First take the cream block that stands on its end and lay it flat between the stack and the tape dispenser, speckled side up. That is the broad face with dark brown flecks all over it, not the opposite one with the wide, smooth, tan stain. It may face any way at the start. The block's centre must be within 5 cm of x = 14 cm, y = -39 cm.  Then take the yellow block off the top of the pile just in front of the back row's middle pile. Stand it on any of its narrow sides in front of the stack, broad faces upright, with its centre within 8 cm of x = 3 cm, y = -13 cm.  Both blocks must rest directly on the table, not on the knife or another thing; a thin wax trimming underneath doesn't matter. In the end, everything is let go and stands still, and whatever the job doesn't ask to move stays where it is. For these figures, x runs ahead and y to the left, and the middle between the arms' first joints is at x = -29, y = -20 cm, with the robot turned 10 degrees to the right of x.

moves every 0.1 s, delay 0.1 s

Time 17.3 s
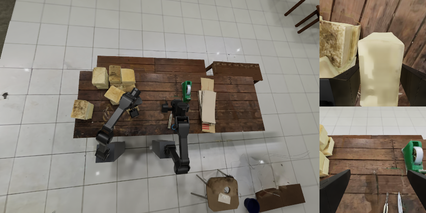C573 R557718313493566575600506504086 L484752311503598518544515411046

L523497505509470489490
L523497507508471487490
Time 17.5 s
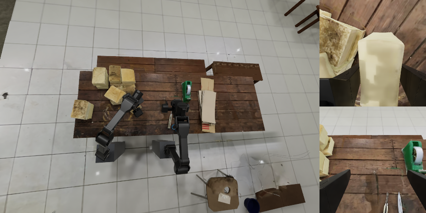C573 R557718313493566575600506504086 L488752312504597526562518424046

L522498508508471486490
L521498509507471484490
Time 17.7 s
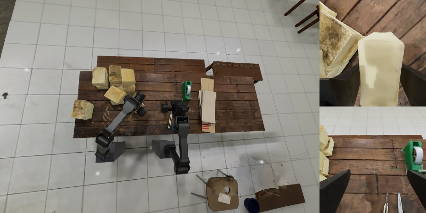C573 R557718313493566575600506504086 L494752313506594533581515443046

L521498509507472483490
L521497510506473482490
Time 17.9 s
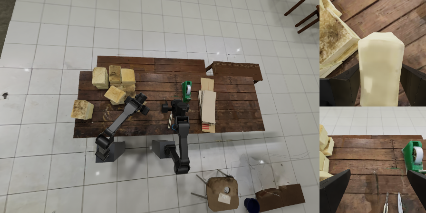C573 R557718313493566575600506504086 L498752315508592538590510457046

L519498511505473482490
L519498511504474480490
